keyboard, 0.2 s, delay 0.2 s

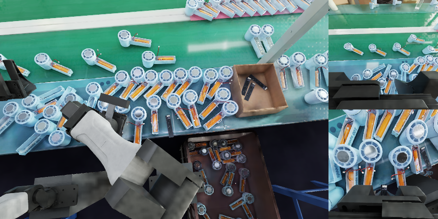R -175 617 98, 14 96 25, 95 -6 -30, 16. L -442 458 221, -5 71 70, 100 1 7, 74. Camera 671, 0 95 32, 100 0 0

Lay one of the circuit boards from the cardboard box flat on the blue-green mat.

R> a1 r1 x5
